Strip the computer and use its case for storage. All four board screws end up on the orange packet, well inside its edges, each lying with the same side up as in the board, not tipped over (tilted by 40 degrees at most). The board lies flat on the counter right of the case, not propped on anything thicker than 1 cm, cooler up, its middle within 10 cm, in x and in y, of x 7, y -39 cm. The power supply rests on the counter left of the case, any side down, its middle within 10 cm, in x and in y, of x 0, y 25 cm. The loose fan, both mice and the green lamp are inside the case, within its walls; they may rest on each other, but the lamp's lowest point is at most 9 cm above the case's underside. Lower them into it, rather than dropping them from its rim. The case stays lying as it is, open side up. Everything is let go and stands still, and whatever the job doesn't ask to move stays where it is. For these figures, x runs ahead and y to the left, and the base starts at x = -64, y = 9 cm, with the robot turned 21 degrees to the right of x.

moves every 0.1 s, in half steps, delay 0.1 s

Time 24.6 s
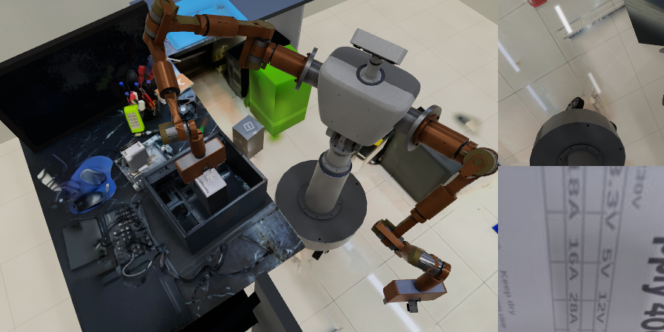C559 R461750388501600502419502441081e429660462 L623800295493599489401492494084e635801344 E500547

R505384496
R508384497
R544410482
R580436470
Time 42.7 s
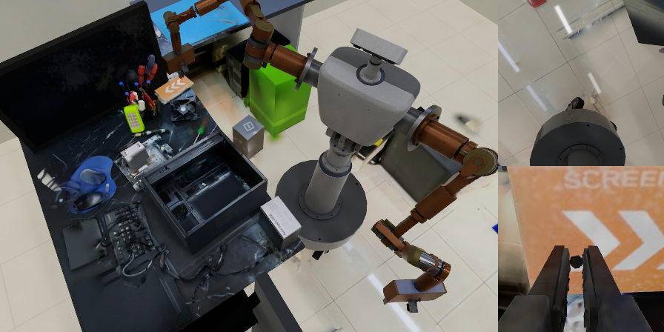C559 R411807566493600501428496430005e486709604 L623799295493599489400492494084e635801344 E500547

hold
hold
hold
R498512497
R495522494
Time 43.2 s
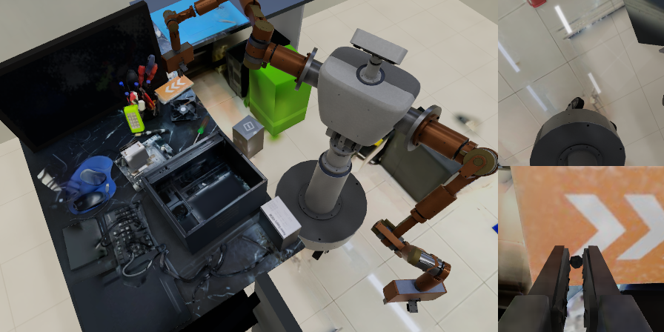C559 R410808567493600501428496431005e485710604 L623799295493599489400492494084e635801344 E500547

R494526492
R494528492
R498524494
R502518499
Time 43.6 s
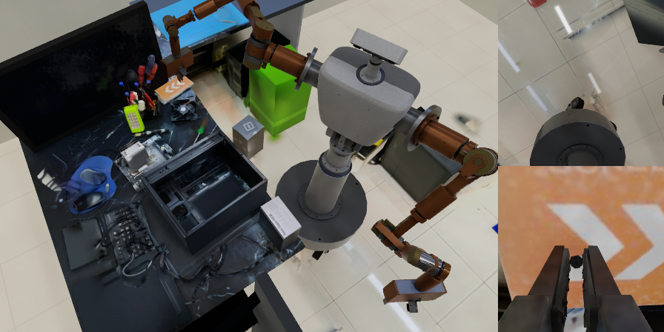C559 R409813565493600501428496430005e484713603 L623799295493599489400492494084e635801344 E500547

R500510500500500500514
R500502500500500500508
hold
hold
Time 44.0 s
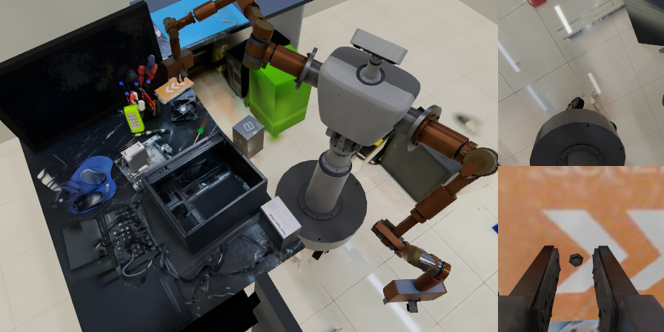C559 R409815565493600501428496430015e483714603 L623799295493599489400492494084e635801344 E500547

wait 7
R500484500
R500468500
R514458479
R530454457
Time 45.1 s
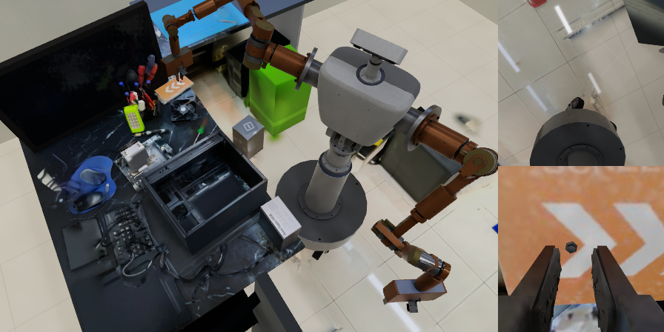C559 R409811564493600501428495430014e484712603 L623799295493599489400492494084e635801344 E500547

R544454432
R555456413
R548452404
R535448398
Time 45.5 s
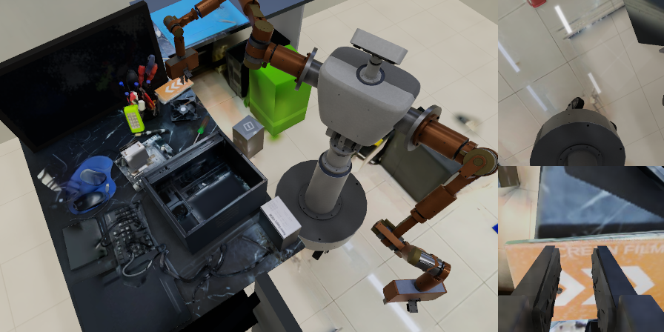C559 R419801548493600500428495431014e482706603 L623799295493599489400492494084e635801344 E500547

R523448395
R514448389
R503460385500502500500
R497474380500504500500
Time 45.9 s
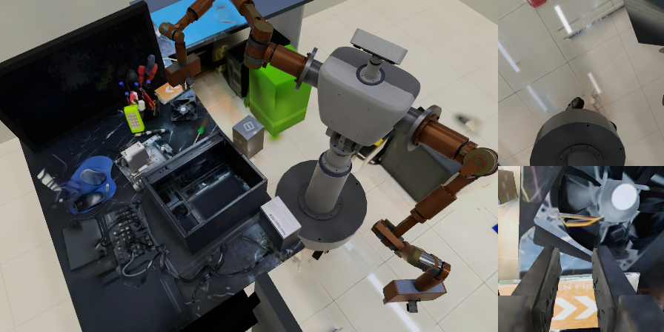C559 R424790525493600501427496432014e466701597 L623799295493599489400492494084e635801344 E500547

R488488378499512498500
R485500378499518496500
R481508376499518496500
R480512377499518496500e386456373
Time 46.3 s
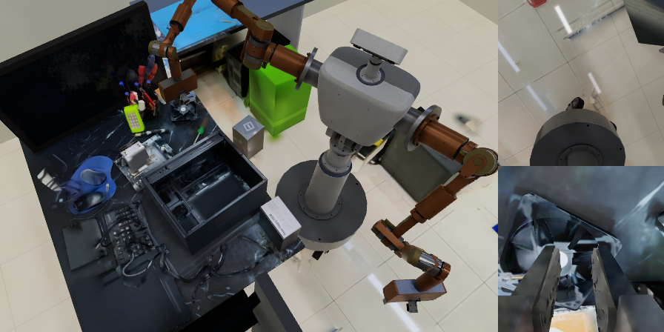C559 R421788499496600501419497441014e439695578 L623799295493599489400492494084e635801344 E500547

R478514379499518496500e400446362
R474514377499518496500
R470518382500508497500
R469522386
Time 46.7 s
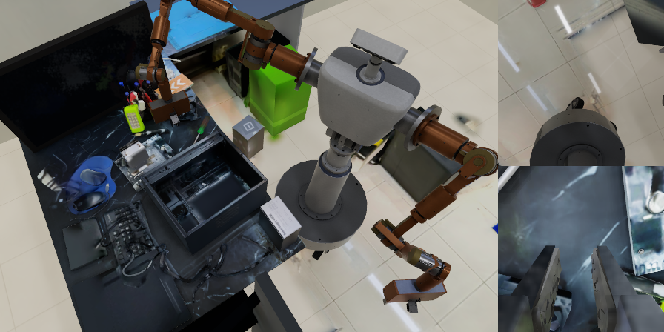C559 R416791472499600500412499453014e419684549 L623799295493599489400492494084e635801344 E500547

R464526387
R462530391
R469536413
R475540431
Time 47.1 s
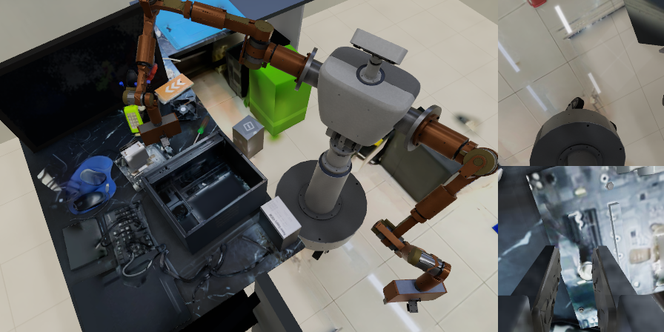C559 R408797448499600500412499453014e410678520 L623799295493599489401492494084e635801344 E500547

R488540464
R498538491
R501520502
R501504502
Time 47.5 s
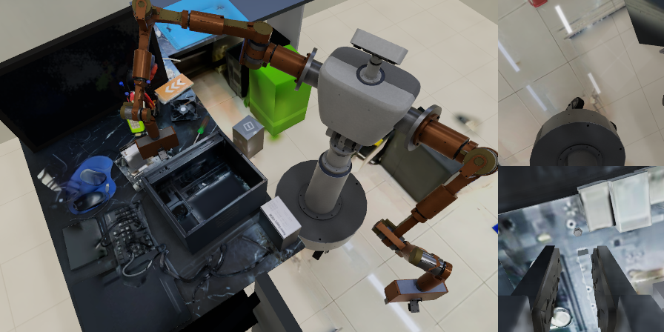C559 R406805440500600500412500453014e408681507 L624799295493599489401492493084e636801344 E500547

hold
hold
R498502501500508500500
R497502500500514500500
R497502502502520499500
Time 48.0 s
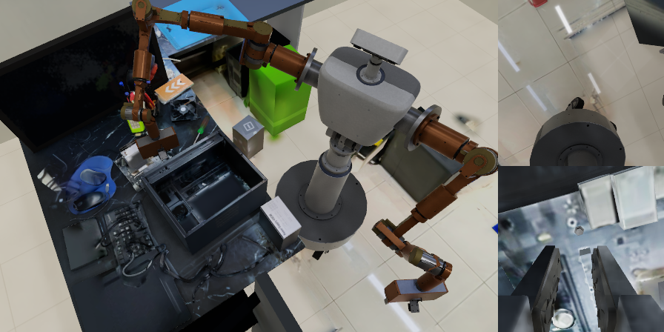C559 R406805441500600500410500456014e408681507 L624799295493599489401492493084e636801344 E500547

R497504502502526499500
R498518501500516500500
R498532501
R501534502
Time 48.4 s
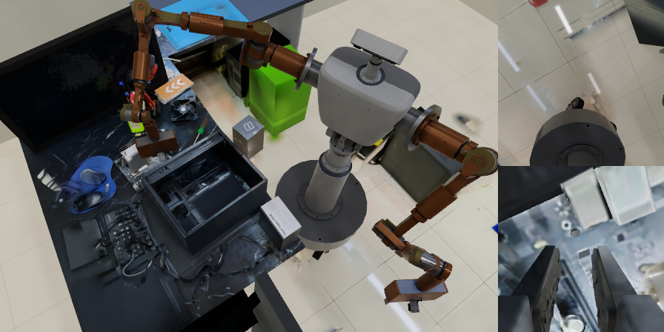C559 R406808441500600500405500468014e408682505 L624799295493599489401492493084e636801344 E500547

R501532502
R500526500
R501522502
R501512502
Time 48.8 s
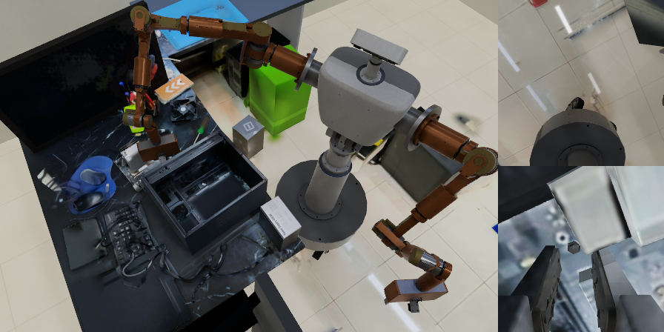C559 R406814441500600501405500468014e407684502 L624799295493599489401492493084e636801344 E500547

hold
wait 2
R498502501
R500504503
R501502502499502498495
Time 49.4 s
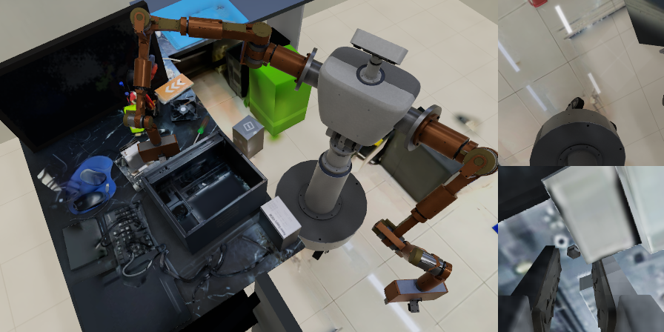C559 R406816441500600501405500468014e407685502 L624799295493599489401492493084e636801344 E500547

R500502500499502498495
R498500501500500500495
R500500500500498500495
hold
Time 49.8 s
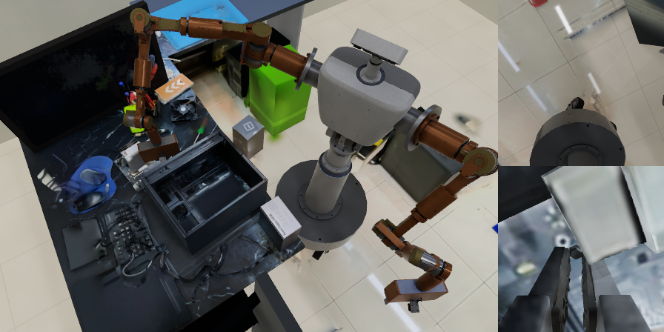C559 R406816441501600500405501469005e407685502 L624799295493599489401492493084e636801344 E500547

hold
hold
R498500501500500500507
hold
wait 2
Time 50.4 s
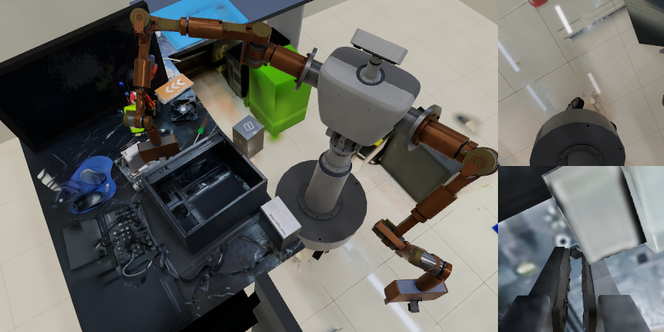C559 R406816441501600500405501469005e407685502 L624799295493599489401492493084e636801344 E500547

R500500500500494500500
R500500500500486500500
R500500500501474502500
R500500500501466502500
R500500500500460500500
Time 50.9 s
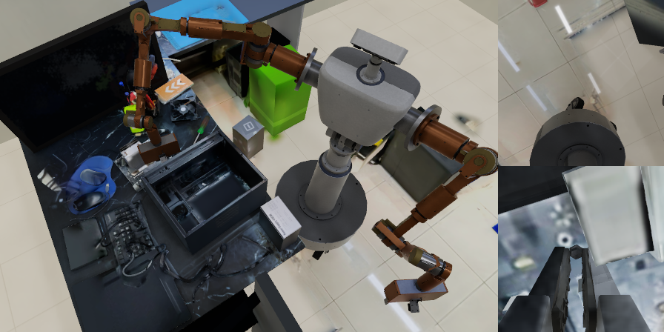C559 R406816441500600501411501455005e407685502 L624799295493599489401492493084e636801344 E500547

R497500500500452500500
R497500500500458500500
R500500500500466500500
R500500500500474500500
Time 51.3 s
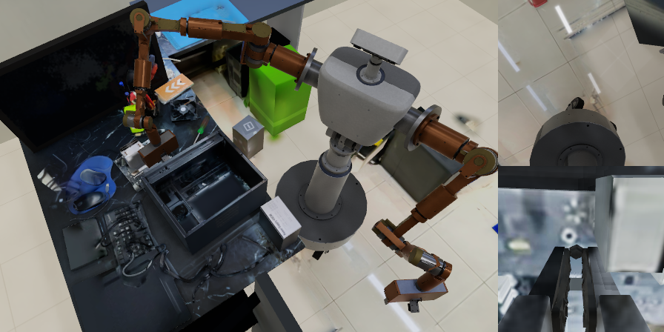C559 R405816441500600501430500429005e407686502 L624799295493599489401492493084e636801344 E500547

R498500501500480500500
R501500502500488500514
R500500500500498500507
hold
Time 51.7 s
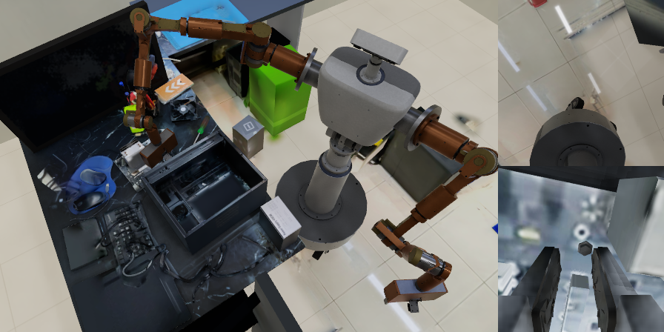C559 R405816442500600501439501421014e407686503 L624799295493599489401492493084e636801344 E500547

hold
hold
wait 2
R500498500500506500500
R500498500500514500500
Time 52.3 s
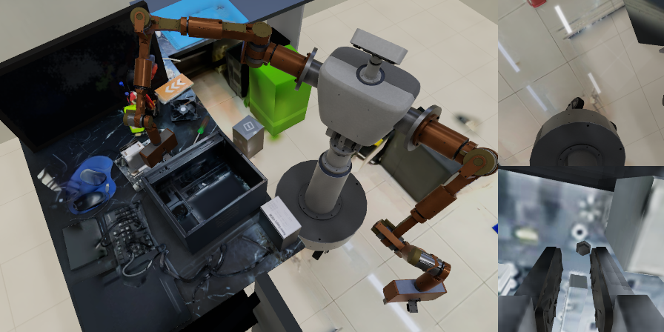C559 R405816442500600500438500422013e407686503 L623799295493599489401492494084e635801344 E500547

R501498502500524500500
R501496502500534500500
R500496500500542500500
R503496500500548500500
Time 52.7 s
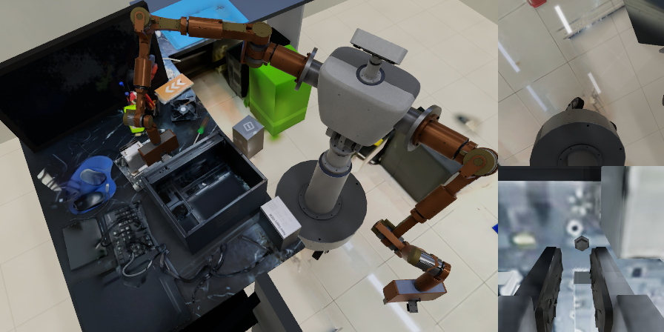C559 R405816442500600501422500437013e407686503 L623799295493599489401492494084e635801344 E500547

R503498500500544500500
R502498499500536500500
R500498500500526500500
R500498500500518500500
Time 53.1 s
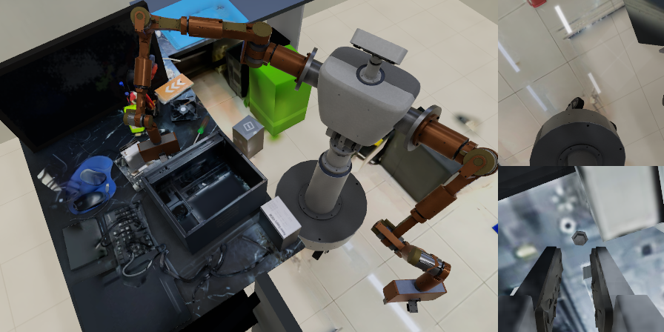C559 R405816443500600501407501463013e407685503 L623799295493599489401492494084e635801344 E500547

R502500499500512500500
hold
hold
hold
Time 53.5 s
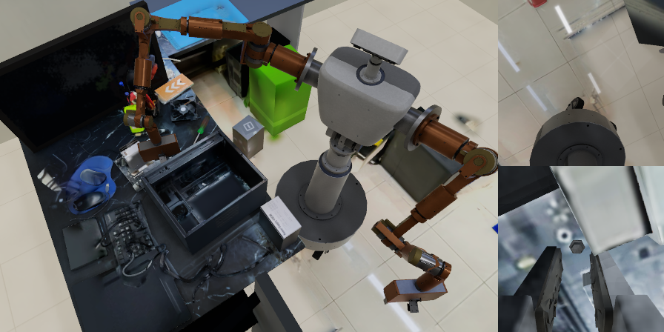C559 R406816442500600501405501468013e407685502 L624799295493599489401492493084e636801344 E500547

hold
R499500498
R500504497498500501500
R500502497498500501495
R500500500500500500495
R500500500500500500495
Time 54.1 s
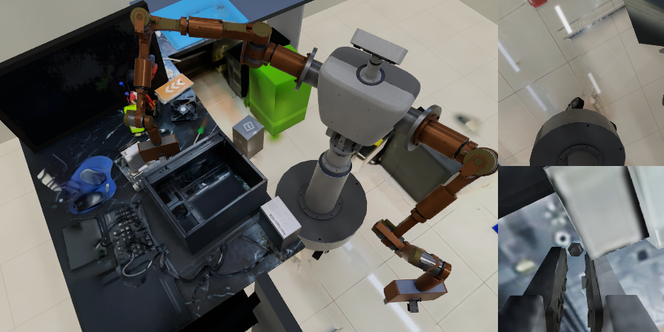C559 R406816441500600500405500469007e407685502 L624799295493599489401492493084e636801344 E500547

R500500500500500500495
hold
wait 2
R500500500500500500507
hold
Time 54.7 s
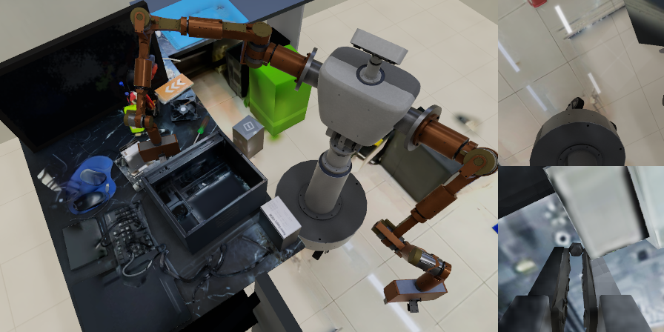C559 R406816441500600500405500469005e407685502 L624799295493599489401492493084e636801344 E500547

hold
hold
R499500498500492500500
R499500498500486500500
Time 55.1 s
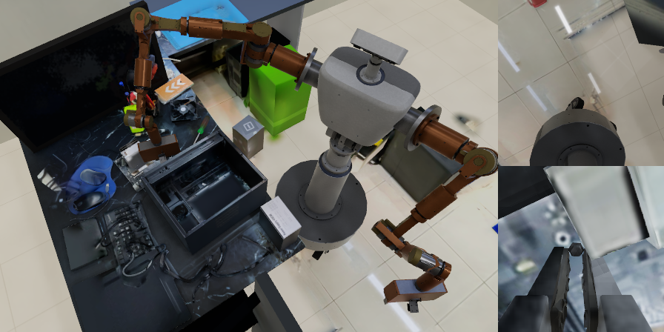C559 R406816441500600500405500468006e407685502 L624799295493599489401492493084e636801344 E500547

R500500500500476500500
R499500498500466500500
R499500498500458500500
R499500498500452500500
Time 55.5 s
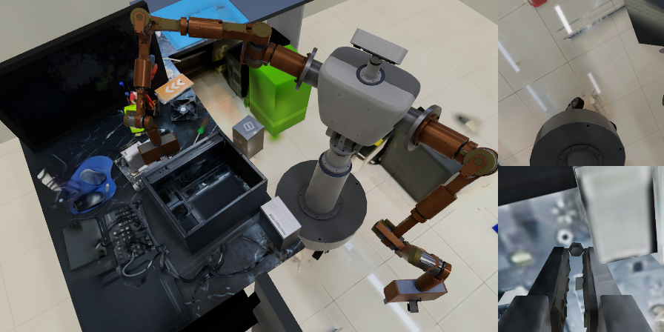C559 R405816441500600501415500448006e407686502 L624799295493599489401492493084e636801344 E500547

R499500498500458500500
R499500498500466500500
R500500500500474500500
R500500500500482500500
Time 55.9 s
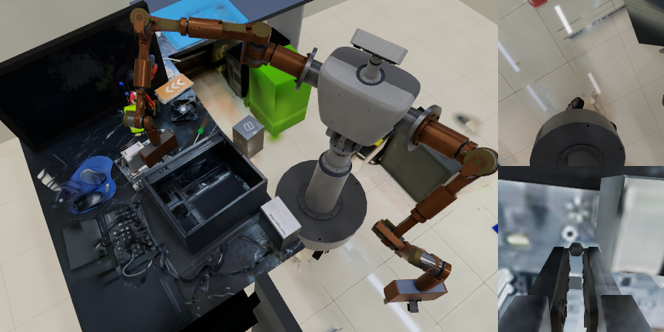C559 R405816441499600500434500425006e407686503 L624799295493599489401492493084e636801344 E500547

R500500500500492500514
R500500500500498500507
hold
hold
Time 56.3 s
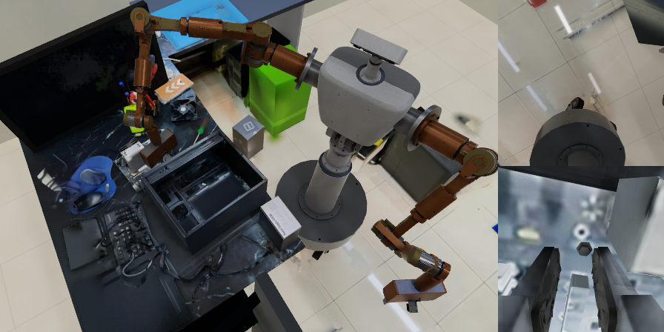C559 R405816442500600500438500421014e407686503 L623799295493599489400492494084e635801344 E500547

hold
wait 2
R500498500500506500500
R500498500500514500500
R500498500500526500500
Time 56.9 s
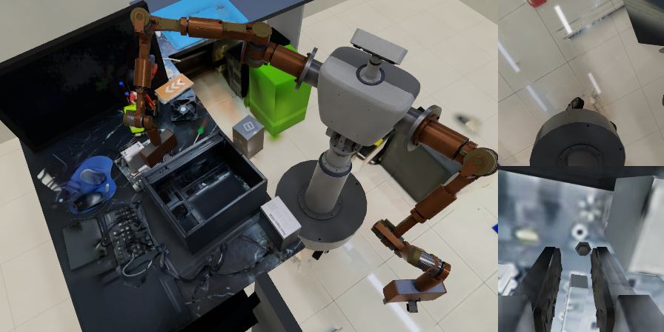C559 R405816441500600500436500423013e407686503 L623799295493599489400492494084e635801344 E500547

R501496502500534500500
R501496502500540500500
R501498502500548500500
R503498500500542500500
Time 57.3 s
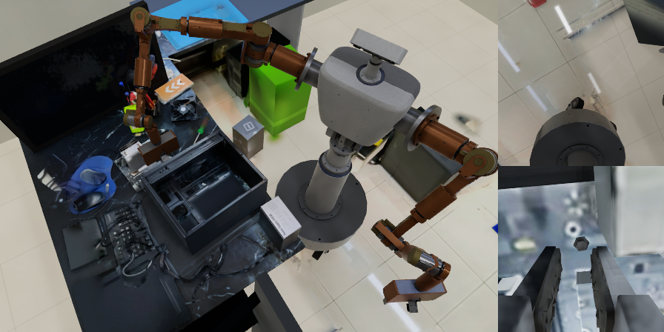C559 R405816442500600501417500445013e407686503 L623799295493599489401492494084e635801344 E500547

R502498499498536501500
R500500500498526501500
R500500500499516498500
R500500500499510498500
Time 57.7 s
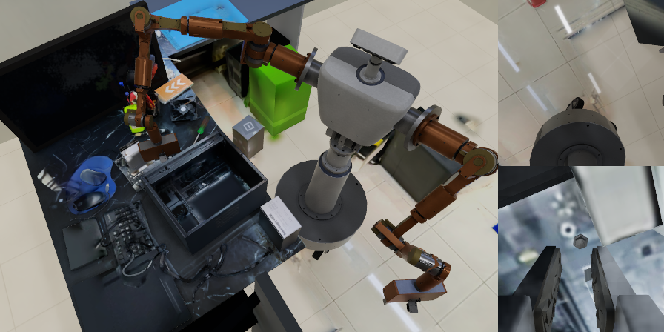C559 R406816442500600500406500466013e407685503 L623799295493599489401492494084e635801344 E500547

hold
hold
hold
R500502497503500500500
R498504494
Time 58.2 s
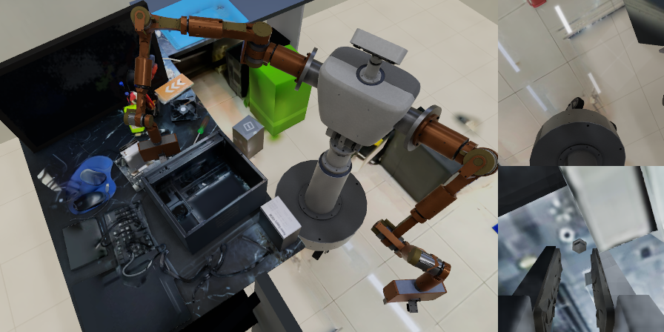C559 R406815442500600500405500469013e407685503 L623799295493599489401492494084e635801344 E500547

R498502494500500500495
R500500500500500500495
R500500500500500500495
R500500500500500500495
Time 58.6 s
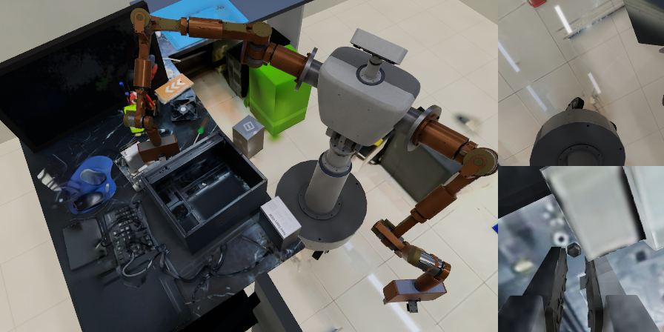C559 R405816441500600500405500469006e407685502 L623799295493599489401492494084e635801344 E500547

hold
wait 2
R499500498500500500507
hold
hold
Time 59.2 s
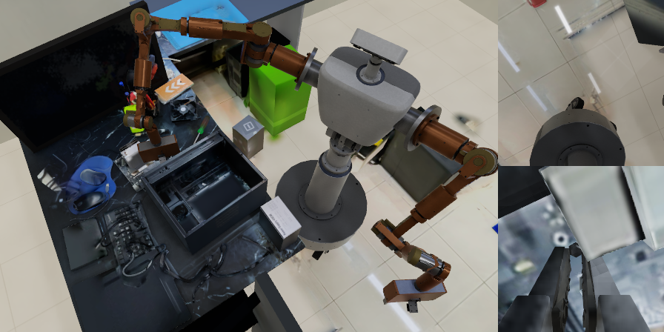C559 R405816441500600501405500469005e407685502 L623799295493599489401492494084e635801344 E500547

hold
R500500500500492500500
R500500500500486500500
R500500500500478500500
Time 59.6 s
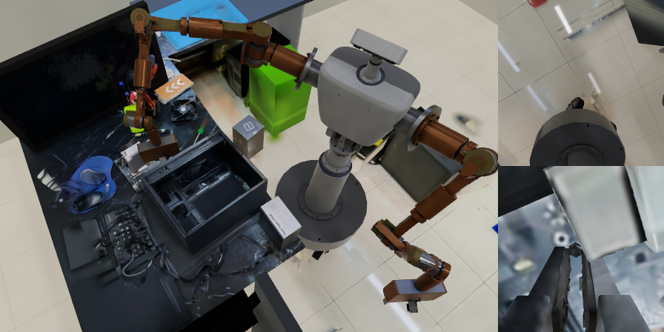C559 R405816441500600501406500465005e407686502 L623799295493599489401492494084e635801344 E500547

R499500498500470500500
R499500498500462500500
R499500498500456500500
R499500498500462500500
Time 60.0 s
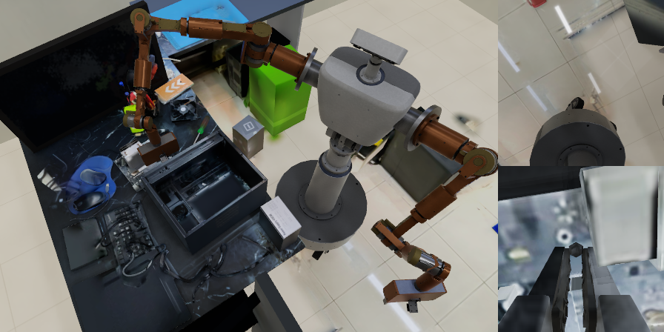C559 R405816441500600501418500442005e407686502 L623799295493599489401492494084e635801344 E500547

R499500498500468500500
R497500500500476500500
R500500500500484500500
R500500500500492500500
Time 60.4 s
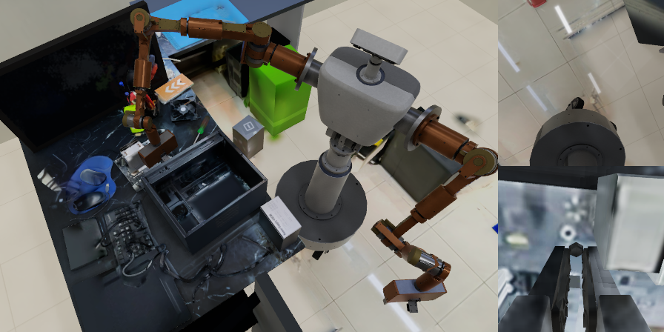C559 R405816441500600501432500426005e407686503 L623799295493599489401492494084e635801344 E500547

hold
hold
hold
R500486500
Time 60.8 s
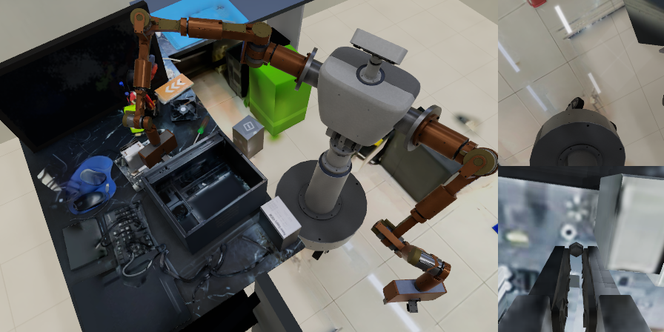C559 R405816441500600501434500425005e407686503 L623799295493599489401492494084e635801344 E500547

R500470500
R504448505
R503430510497498500500
R513444540497502502500
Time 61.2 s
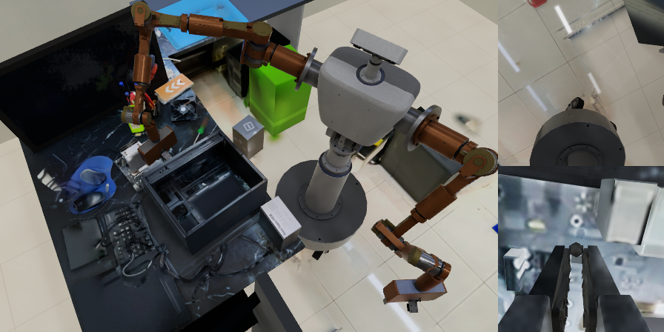C559 R405808442500600501435501424005e408683508 L623799295493599489401492494084e635801344 E500547

R525462573499508506500
R533482598500508507500
R539494608498508507500
R536498611499508506500
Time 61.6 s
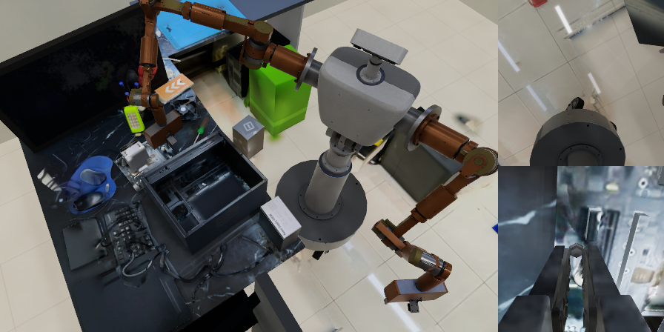C559 R412801458496600500433497426005e412680526 L624799295493599489401492493084e636801344 E500547

R531500614499508506500
R526500615500506503500
R525502616
R520502617
